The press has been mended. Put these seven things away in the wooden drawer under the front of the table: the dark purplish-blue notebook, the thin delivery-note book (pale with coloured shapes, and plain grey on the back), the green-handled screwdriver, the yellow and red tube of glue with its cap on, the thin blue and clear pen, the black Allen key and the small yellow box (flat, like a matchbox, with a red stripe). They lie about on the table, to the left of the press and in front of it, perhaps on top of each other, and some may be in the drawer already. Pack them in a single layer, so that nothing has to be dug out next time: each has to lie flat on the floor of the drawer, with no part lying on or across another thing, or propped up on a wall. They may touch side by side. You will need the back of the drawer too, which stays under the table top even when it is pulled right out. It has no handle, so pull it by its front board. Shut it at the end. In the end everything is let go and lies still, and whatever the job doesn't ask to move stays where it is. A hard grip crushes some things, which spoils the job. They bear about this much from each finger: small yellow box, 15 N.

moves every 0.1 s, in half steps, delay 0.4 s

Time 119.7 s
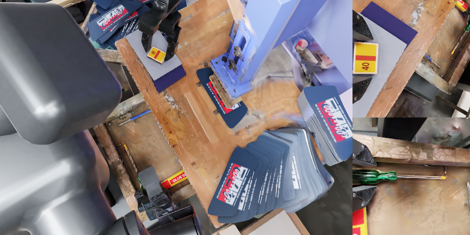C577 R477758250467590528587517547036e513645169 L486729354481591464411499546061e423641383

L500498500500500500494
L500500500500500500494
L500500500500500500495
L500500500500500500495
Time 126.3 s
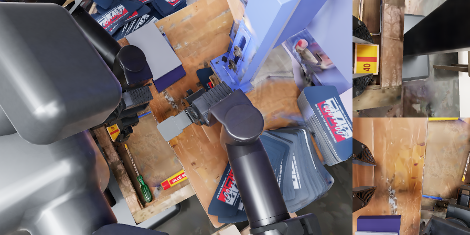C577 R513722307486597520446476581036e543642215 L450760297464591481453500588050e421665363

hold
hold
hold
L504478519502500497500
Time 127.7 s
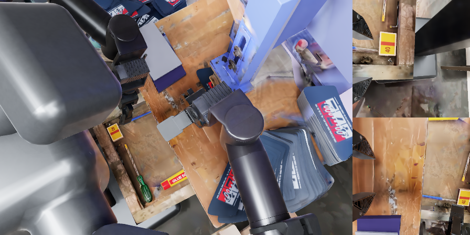C577 R513722307486597520446476581058e543642215 L454746312473594481450503587063e413654374

L511476545502498494500
L515472555501496491500
L519466570502496489500
L512478548503498492500
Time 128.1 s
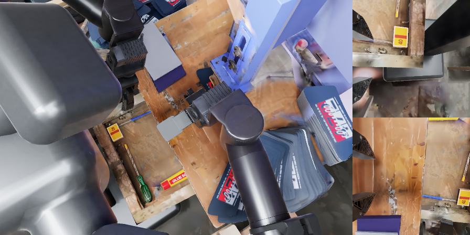C577 R513722307486597520446476581058e543642215 L457739322479596481449506586063e409647379

R488502526 L513482549503496492500
R475504550 L515478555499498490500
R464504563 L519474574502496489500
R475504539 L511484553503496492500
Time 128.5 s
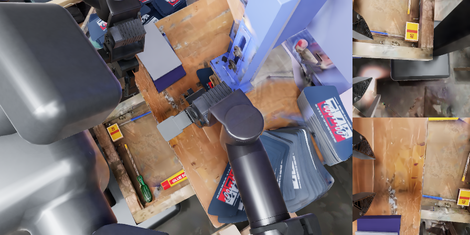C577 R513722307486597520446476581058e543642216 L459735331484597480448509585063e406641382

R478504538 L512488551503496492500
R475506550 L516486560501496491500
R464504563 L521484578503494488500
R477502540 L512490555503496492500
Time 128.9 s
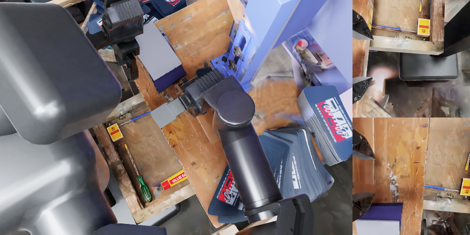C577 R509722316486597520446475581058e541644224 L463730341491598480447513584063e403634385

R478504538 L510492554502498494500
R475506550 L517492561499498490500
R466504556 L520490575502494489500
R477504540e477510540 L511492553503496492500
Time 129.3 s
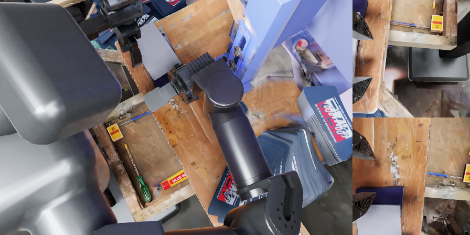C577 R503723326486597521446475581058e538646235 L466727353499598480446516583063e400629386

R482504531 L509494544502496494500
R480504530 L508494539500498496500e494500498
R479502529 L510494540503498495500
R483502522 L507498526500498496500
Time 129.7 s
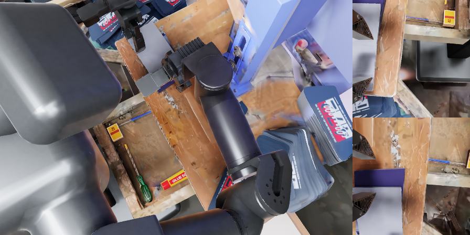C577 R499723335487597520446476581058e535647243 L469726363505598479446520582063e400626387

R488502518 L501500520
R490502515 L501500520499498497500
R491502513 L505498515
R491502511 L500498514
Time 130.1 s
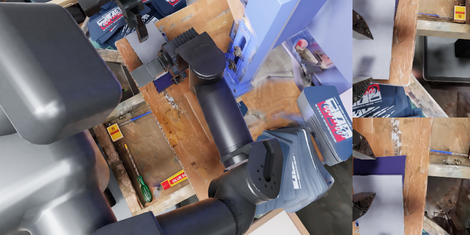C577 R495724341486597520446476581058e532648250 L471724371510597480446522581063e399626387

R493502510 L503498514501498498500
R493502510 L506498513
R492502509 L503500514
R494502506 L501500510
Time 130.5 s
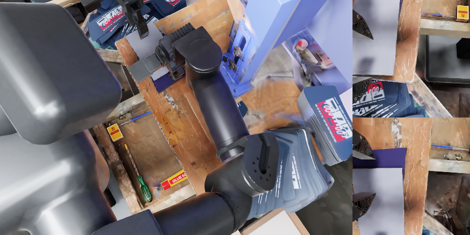C577 R494724344487597520447476581058e530648253 L471724374511597480446523581063e399625387

R496500502 L502500504
hold
R496500500
R496500500
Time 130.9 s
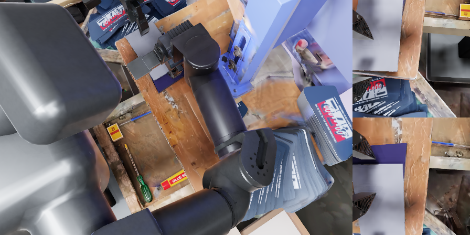C577 R493724346487597520447476581058e529648254 L472724376512597480445523580063e399625387

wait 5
R498514499 L501512498501500498495
R497522501 L502520497501500498495
R497526498 L500522493
R497520498 L500520493
R499516497 L498518496
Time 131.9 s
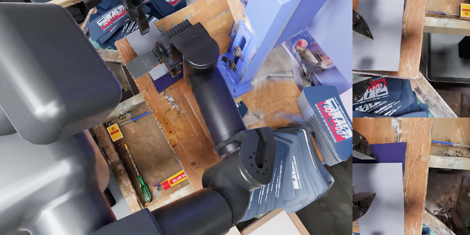C577 R493725346487597520446476581058e529648255 L473725377513597481445523580062e399625387

R498514499 L498516496
R498510499 L498512496
R498510499 L498512496
R500512500 L497514498
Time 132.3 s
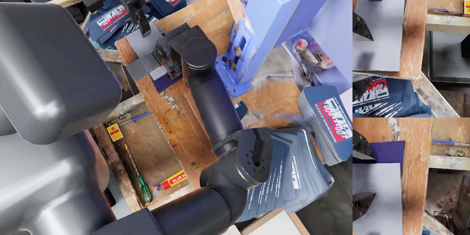C577 R493728346487597520446476581058e528649255 L473728376513597481446523581059e400627387

R500514500 L495514497
R498510499 L495510497
R499508497 L497506498
R499508497 L497504498
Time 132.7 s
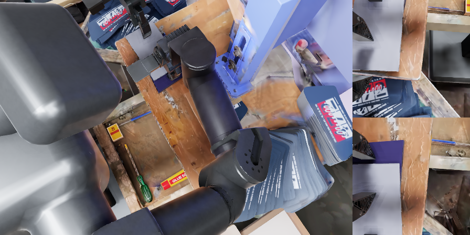C577 R493730346487597520447476581058e528649255 L474730376513597481446523581059e401628387

R499506497 L497504498
R499506497 L497504498
R499508497 L497504498
R499508497
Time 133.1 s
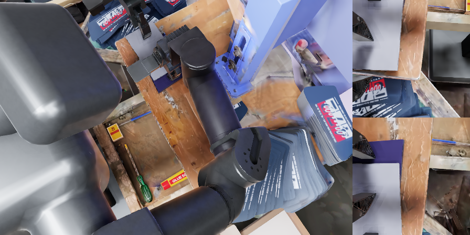C577 R492731346487597520446476581059e527649255 L473731376513597481446523581059e401628387

R499506497
R499508497
R499508497
R499508497
R499506497
R499506497
R499508497
R499504497 L501500498
R498500499
R495500504 L505500492
R492502509 L509498487
R490502515 L510498480
R489502517 L511500479
R491500513 L507500485
R492500509 L506498487
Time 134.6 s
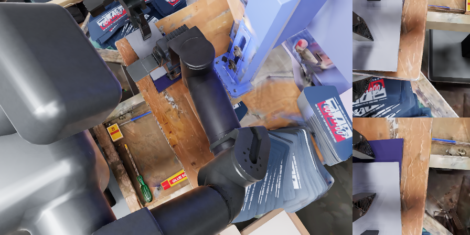C577 R492731347487597520446476581058e527649256 L474731375513597481445523580059e401629387

R494484506 L506480487
R494466506 L507464485
R492466478 L507464459
R493474452 L506474432
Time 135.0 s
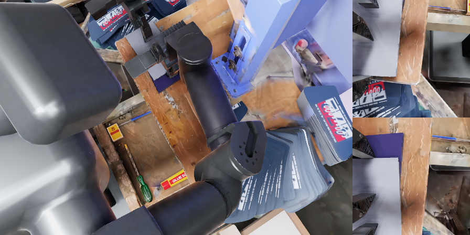C577 R491731348487597519446477581061e526649258 L475732374512598482445522581059e401629387

R489490433 L500490412495504497500
R484496433 L495498411494504498500
R485498452 L497498431496504500500
R487500451 L498498430
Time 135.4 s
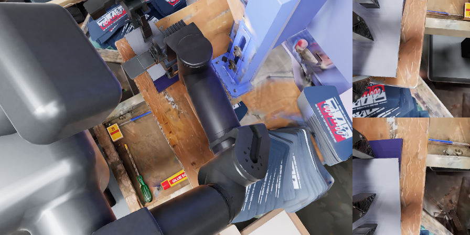C577 R491727342488597519446478581060e528650253 L475727369513598483444521580059e400628387

R489498440502502501500 L502498420
R488500449 L498498425494502498500
R486500448 L497498427494502498500
R489500440 L500498419
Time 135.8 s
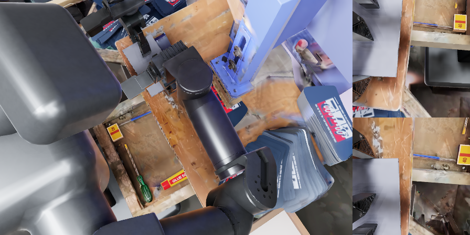C577 R490727331488597520446477581060e532652241 L474727357513598483445521581059e398629386

R488502449 L499498428496504500500
R488500449 L499498428496504500500
R489498440 L502498420
R488500449 L499498428494504498500
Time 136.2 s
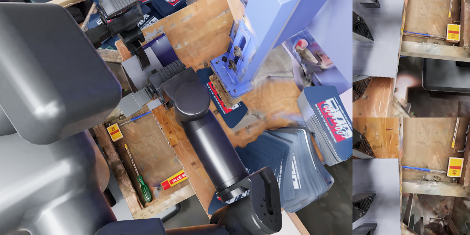C577 R489727320488597519447478582060e534653232 L474728346513598483445522581060e398631385

R488502449502502504500 L499498428494504498500e502536482
R488500442 L501498422e504544479
R489502447 L498496425494502498500
R488500449 L497496427494502498500
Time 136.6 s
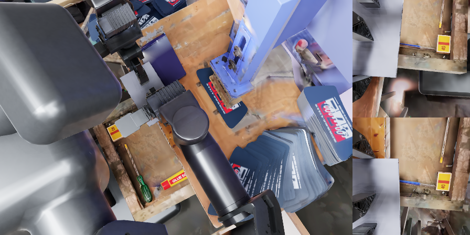C577 R488728306488598519447478582060e535653219 L473729333512598482446522582060e399636383

R488498442 L500498419
R488500449 L497496427496504500500
R488500449 L497496427496504500500
R490500441 L502496420
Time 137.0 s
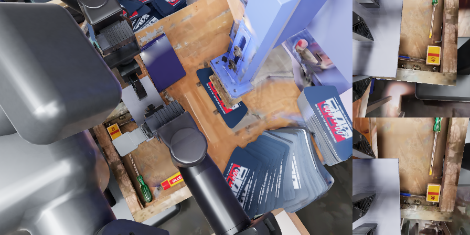C577 R488729296488597519448477583060e535652209 L472729323512598482447522582060e399642380

R486500448e485490445 L498494425494502498500
R486502448502502501500e483488446 L500498426494502498500
R488504442 L501502422
R485506452 L498500430494504498500
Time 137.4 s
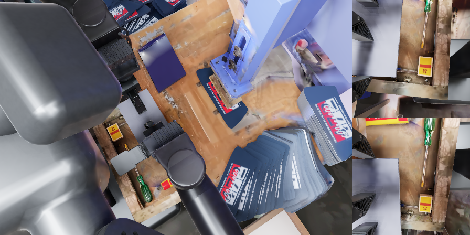C577 R487729285488597520448477583060e534649198 L472730311512598483447521582060e401649376

R488528478 L500522455494502498500
R492548495 L503548473
R489556498 L499554476
R489548502 L499546483
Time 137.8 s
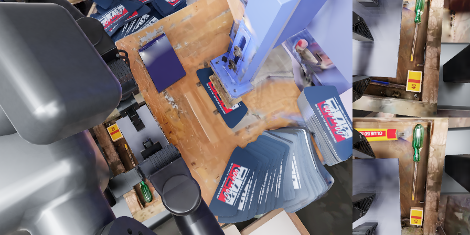C577 R486731271489598519449478583060e531645187 L471732298512598482448522583060e404657369

R491538506 L501536487
R491518506 L503516488
R490514508 L503512488
R492518509 L503516488
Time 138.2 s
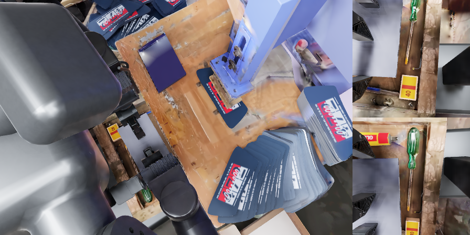C577 R486742269489597520449478583060e530646186 L471742296512598482448522582060e404660366

R492518509 L503516488
R493514507 L503510488
R493510507 L503508488
R493508507 L503506488
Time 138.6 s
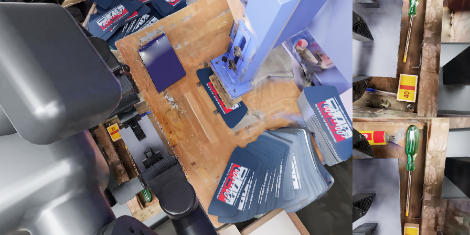C577 R486747269489597519449478583060e529648187 L471747296512598482448522582060e405661365

R492508509 L503506488
R492508509 L503506488
R492506509 L503506488
R492502509 L503500488
